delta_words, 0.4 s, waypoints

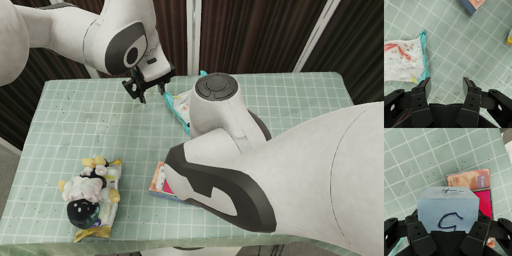R 41 638 245, 0 100 -1, -41 -1 -91, 65. L -117 583 435, 0 100 0, -85 0 -53, 50. Camera 756, 0 88 48, 100 0 0

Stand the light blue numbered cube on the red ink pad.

R left 44 down 4 near 28 tipaway 1 ccw 8 close 40 L tipaway 0 open 1
